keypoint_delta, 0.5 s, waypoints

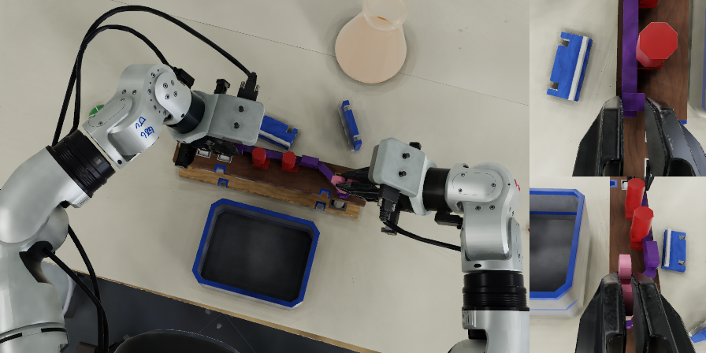R 98 787 200, -84 50 21, 24 1 97, 6. L -38 826 258, 48 87 -13, -24 -1 -97, 12. Camera 918, 0 97 25, 100 0 0

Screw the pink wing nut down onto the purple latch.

R504507501503500506500500496 L500503499503500512497500488
